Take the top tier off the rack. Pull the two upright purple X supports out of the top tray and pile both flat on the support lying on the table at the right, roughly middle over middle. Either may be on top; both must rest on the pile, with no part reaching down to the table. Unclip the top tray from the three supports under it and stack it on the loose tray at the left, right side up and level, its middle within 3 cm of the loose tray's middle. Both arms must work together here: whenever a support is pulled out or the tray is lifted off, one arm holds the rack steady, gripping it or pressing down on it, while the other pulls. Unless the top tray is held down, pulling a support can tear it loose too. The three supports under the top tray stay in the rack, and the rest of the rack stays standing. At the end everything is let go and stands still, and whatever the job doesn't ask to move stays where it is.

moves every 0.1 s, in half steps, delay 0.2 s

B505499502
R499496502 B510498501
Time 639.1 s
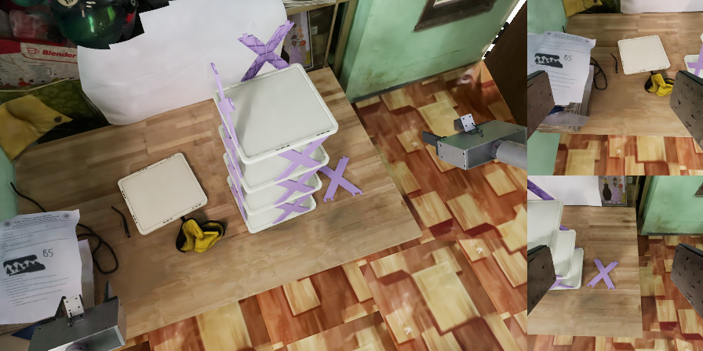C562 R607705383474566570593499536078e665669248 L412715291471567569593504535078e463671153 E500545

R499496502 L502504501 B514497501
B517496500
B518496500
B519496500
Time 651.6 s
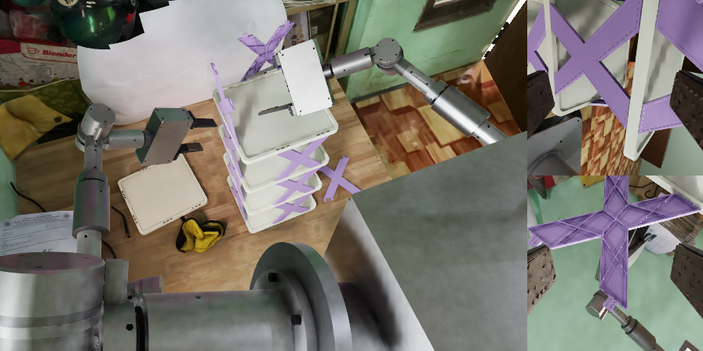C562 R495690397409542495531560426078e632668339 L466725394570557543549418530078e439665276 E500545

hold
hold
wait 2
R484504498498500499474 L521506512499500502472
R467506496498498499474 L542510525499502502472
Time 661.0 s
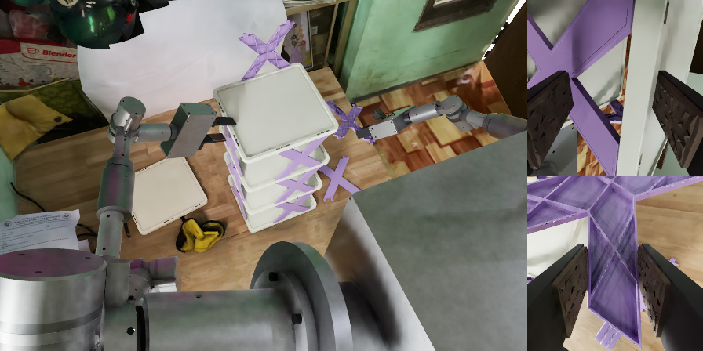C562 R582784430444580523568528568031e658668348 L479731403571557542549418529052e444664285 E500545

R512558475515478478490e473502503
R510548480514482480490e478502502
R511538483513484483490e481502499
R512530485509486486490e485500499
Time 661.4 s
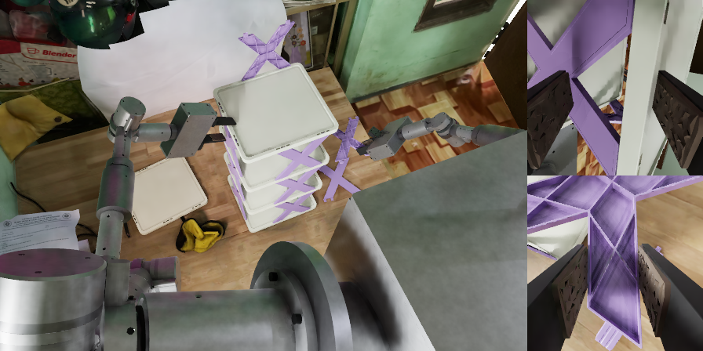C562 R585796425454585525559508580031e652668348 L479731403571557542549418529052e444664285 E500545

R508520490505490491490e491500501
R501510496504494495490e495500502
R501504498e498500499
hold
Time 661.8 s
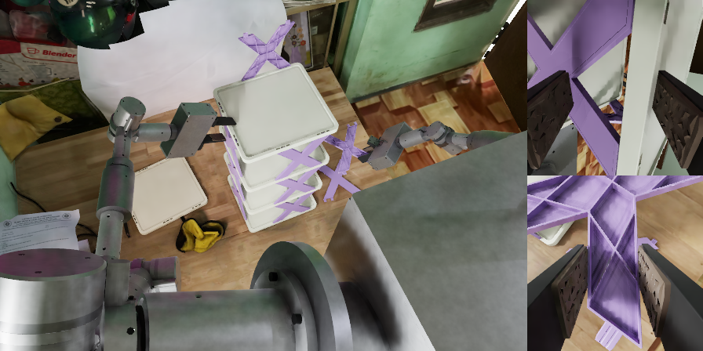C562 R587801423458587526553500585031e650668348 L479731403571557542549418529052e444664285 E500545

hold
hold
hold
R500524500 L501478498
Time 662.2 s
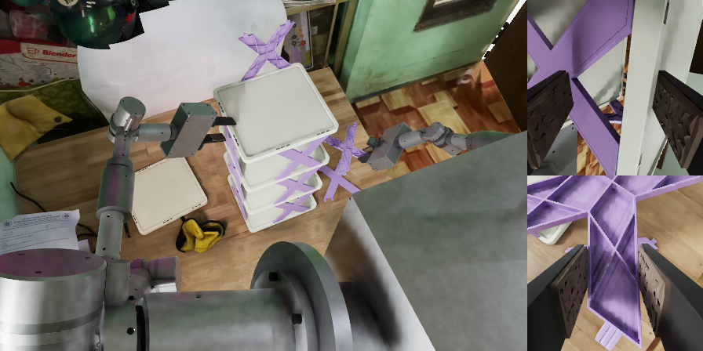C562 R587801423458587526552499585031e647667350 L479731403571557542549418529052e444664284 E500545

R500544504 L501456498
R491530501 L500470500
R487530501 L507472505499500502460
R494546498 L514460509498502506460
R497536503 L508478507499502504467
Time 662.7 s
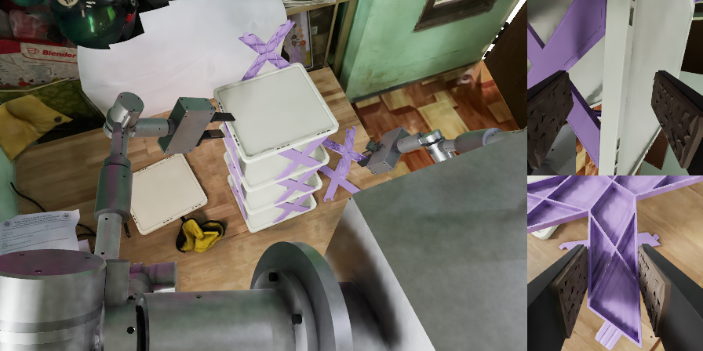C562 R587808423459587526551498586031e636666357 L478725402569558542550419531034e444666283 E500545

R497536501e487532506 L514494514493504512484
R500528500 L513494511493504512500
R500536500 L520488521495506518500
R499528502 L517492513495504513500
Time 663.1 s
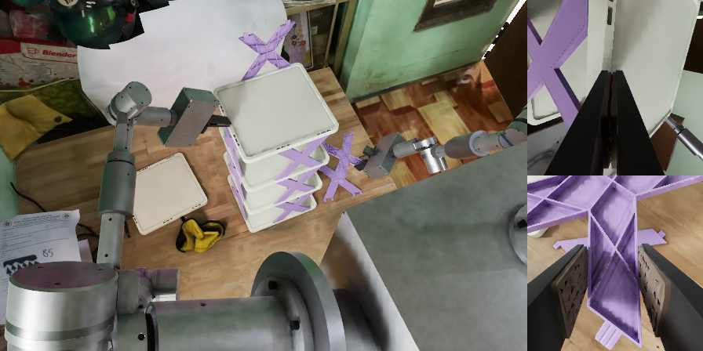C562 R587816422459587526552499585031e632671359 L481720405566564539556423531000e443672285 E500545

R500536500 L523494519494506517500
R499528502 L516498515494502510500
R500536500 L520494521494506517500
R497528501 L517496513495504513500
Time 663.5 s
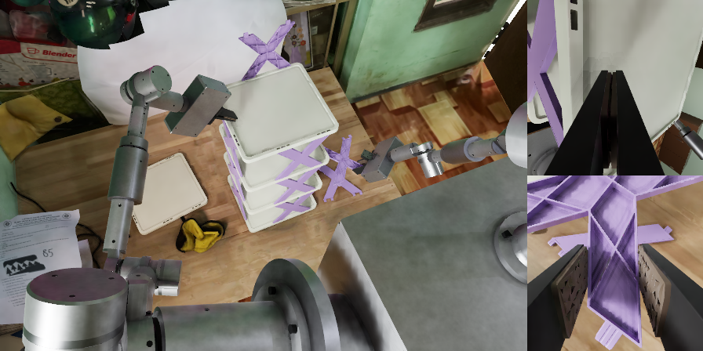C562 R587822423459587526552499585031e631677359 L485719408560573533564431534000e442674292 E500545

R500536500 L521492523495506518500
R500528500 L518494515494504510500
R501536498 L521492523494506517500
R500528500 L518494515495504513500
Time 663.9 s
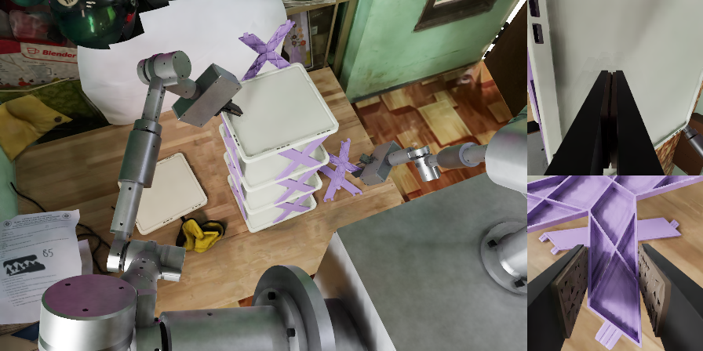C562 R587828423459587526552499586031e631683359 L488718411553580528572440535000e443675301 E500545

R499534502 L519494518495504513500
R499538502 L524492522492504516500
R500540500 L522494521492504516500
R500522500 L515494512496504509500
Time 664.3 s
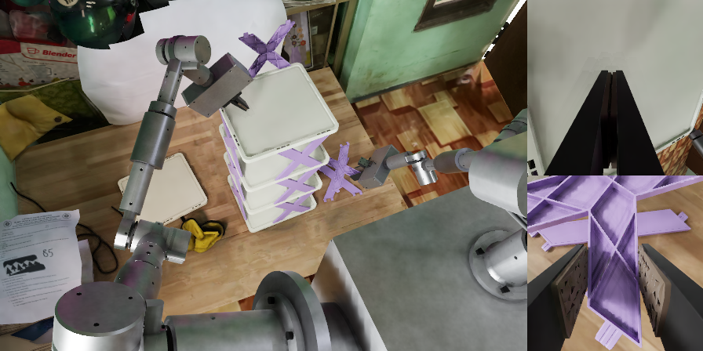C562 R586835423459587526552499586031e631689359 L492718414544588521579452537000e445674310 E500545

R500518500 L511496511497504507500
R500520500 L511496511496502509500
R500520500 L513496511497502507500
R500516500 L512496509498502506500
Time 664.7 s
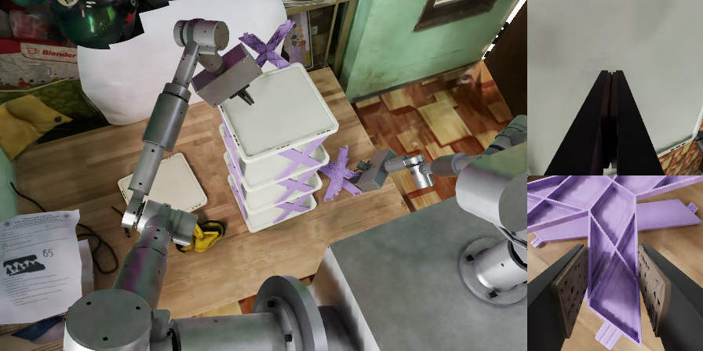C562 R587840423459587526552499585031e631694359 L494717417537591517583459537000e447672318 E500545

R500514500 L509498505498502506500
R500512500 L509498505498502506500
R500512500 L509498505
R500510500 L508498507499502504500
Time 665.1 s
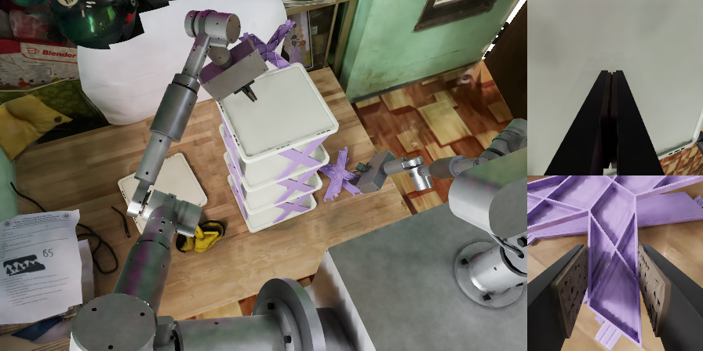C562 R587843423459587526552499585031e631697359 L496716418534593515585463537000e450671322 E500545

R500510500 L507498505496502505500
R500506500 L504498501
hold
hold
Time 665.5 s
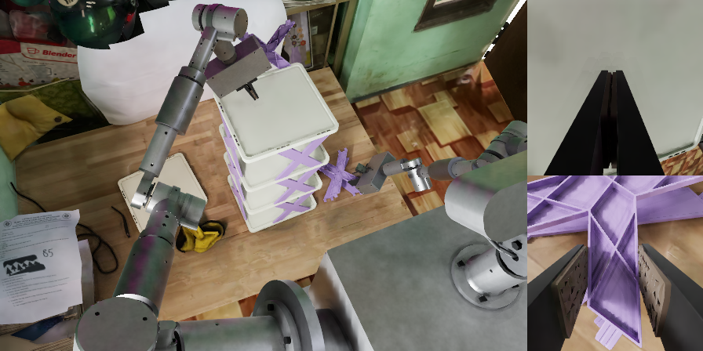C562 R587844423459587526552499585031e631699359 L497716420531594513587466537000e451670325 E500545

hold
R498518499
R498534499
R500534500
R500524500
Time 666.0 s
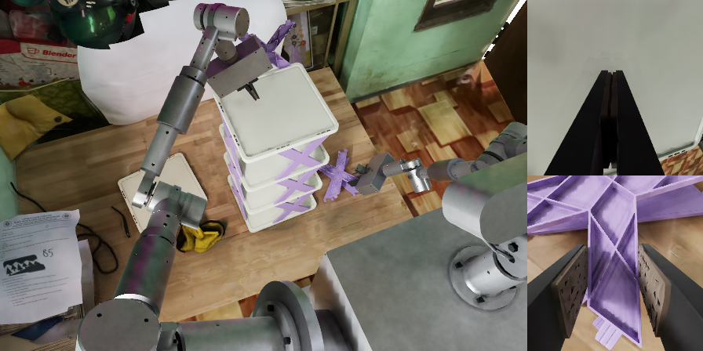C562 R587847423459587526552499585031e631701359 L497716419531594513587467537000e451671326 E500545

R500514500 L500496500
R500510500 L500492500
R500506500500500500514 L500490500
R500502500500500500512 L500492500
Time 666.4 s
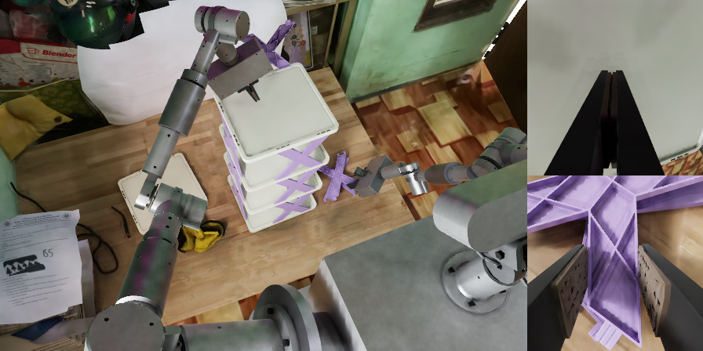C562 R587851423459587526552499585031e631705359 L497717419531594513587466537000e451674326 E500545

R500502500500500500508 L500494500
L500496500
hold
hold
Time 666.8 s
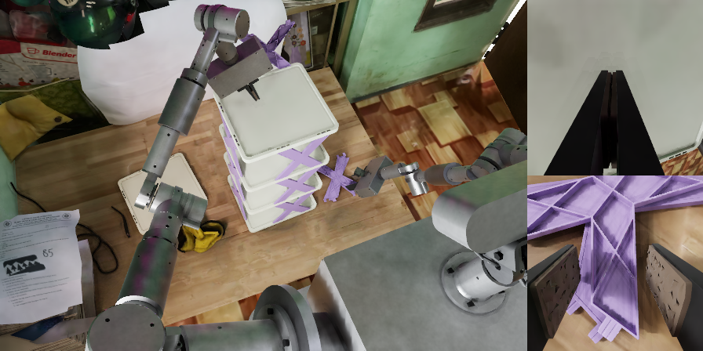C562 R586851422459587526552499585044e631706359 L497716419531594513587467537000e451674327 E500545

R500494500
R500486500
R496474505
R500466500
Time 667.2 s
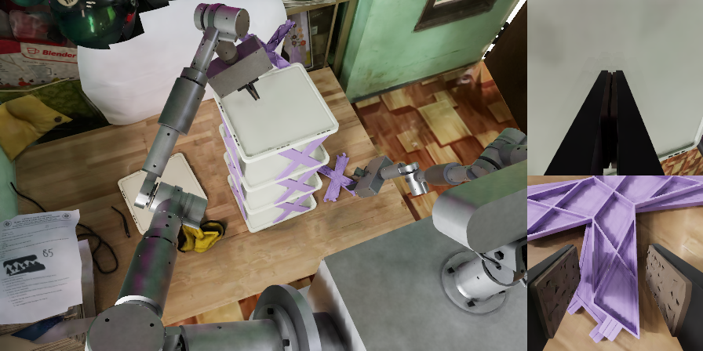C562 R586850422459587526552499585044e628703361 L497715420531594513587466537000e451673327 E500545

R501450498e659554415
R489454502e691586380 L500504500
R488476508e744614377 Le497516501
R498498471503492499500e719606398 L500506500e499526504
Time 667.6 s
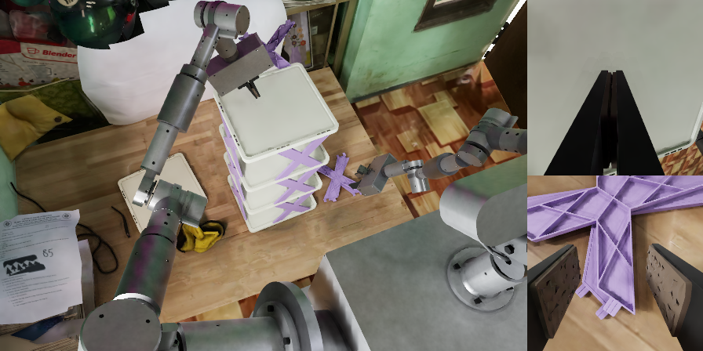C562 R584841427457586527554501584044e627699361 L497714420531594513587466537000e451671326 E500545

R517502455503494497500e645570419 L502512501e497526503
R518484486506498496500e580532447 L501508503
R520492503506498496500e529508479 L498500499
R504500500 L500496500
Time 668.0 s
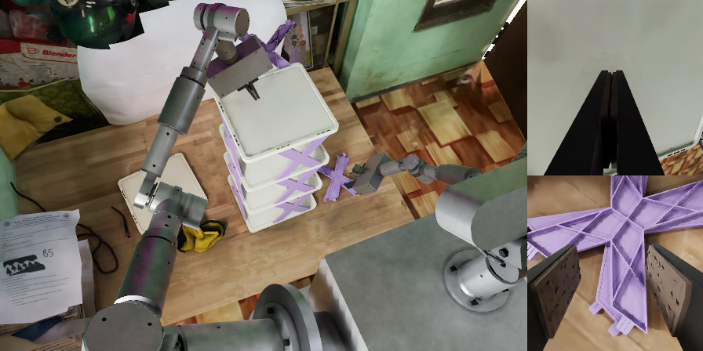C562 R586842422458587526552500586044e647709351 L498716419531594513587466537000e451672326 E500545

hold
hold
hold
hold
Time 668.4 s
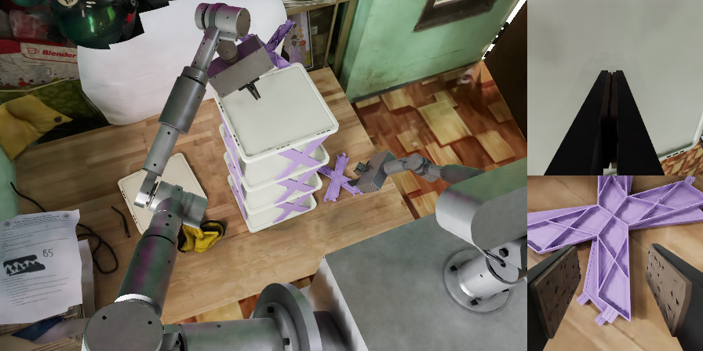C562 R586842423458587526552499585044e653710348 L498716420531594513587466536000e451672327 E500545

R499454502498506506516
R499410502498510510516
R511398500501508509505
R510398495498510510500
R507396498500510511500
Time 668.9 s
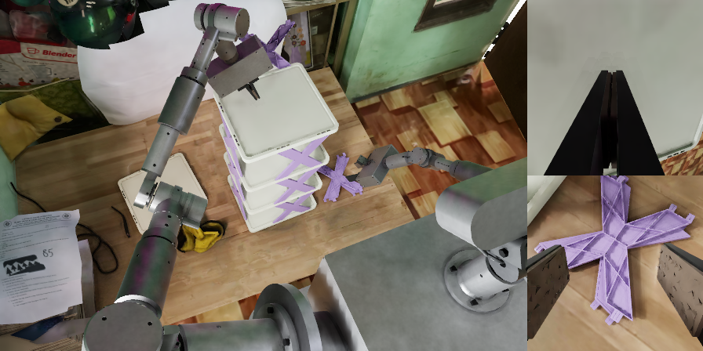C562 R585826423454584528557504582059e664710343 L497716419531594513587466537000e451672326 E500545

R506400500500510511500
R504396500498512510500
R504394501498512512500
R504396500499510513500
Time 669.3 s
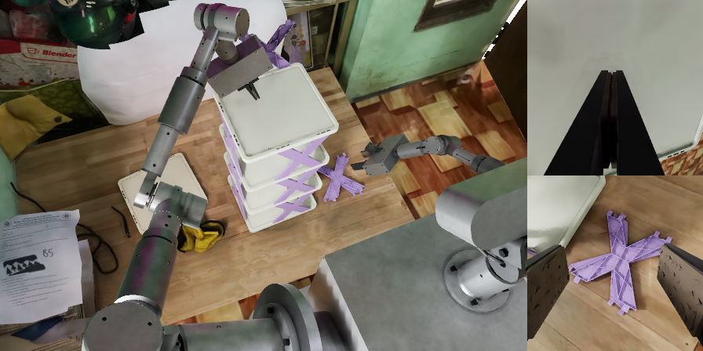C562 R584804423449580532564510576059e677708335 L497716419531594513587466537000e451672326 E500545

R504398500500512511500
R503396499500512511500
R502394501499512513500
R502396501498512512500
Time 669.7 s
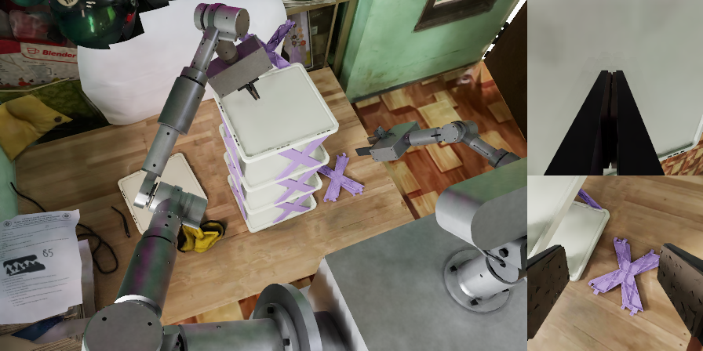C562 R584781423445575536569517571059e684706328 L497716419531594513587466537000e451672326 E500545

R500396500498512512500
R492394503499512513500
R487398506499512513500
R476398508499512513500
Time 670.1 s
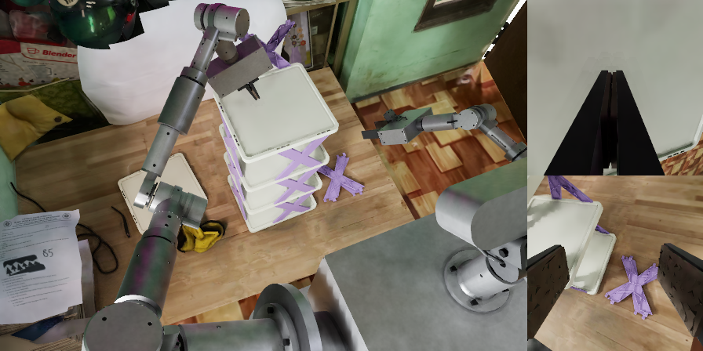C562 R584758424442571540573524564059e685706323 L497716419531594513587466537000e451672326 E500545

R467400509499512513500
R457408511499512513500
R445408515499514515500
R435412518499512515500
